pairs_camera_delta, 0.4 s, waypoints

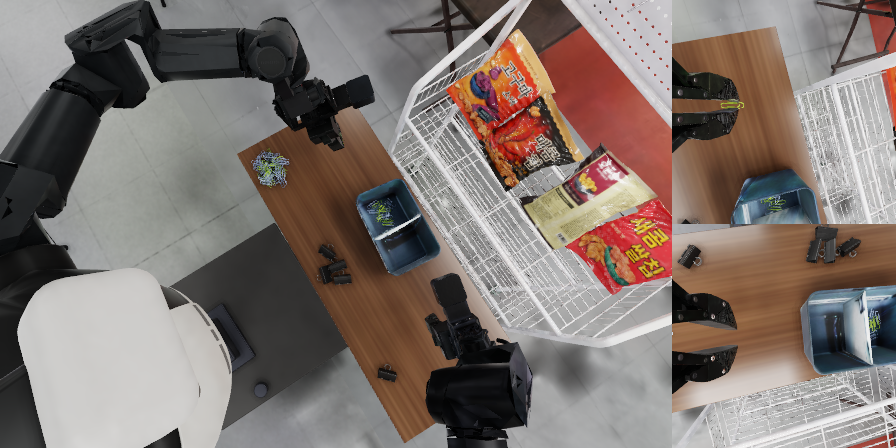R 230 200 850, 2 -4 100, 94 -35 -3, 21. L 7 -202 939, 29 10 95, 24 95 -17, 8. Camera 1002, 0 -18 -98

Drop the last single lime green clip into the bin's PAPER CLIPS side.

R: position x=+38 y=+109 z=+32 rotation rx=+3.5 ry=-6.1 rz=-8.1 grip=+1 | L: position x=+77 y=+101 z=-53 rotation rx=+0.0 ry=+0.1 rz=-0.2 grip=-8
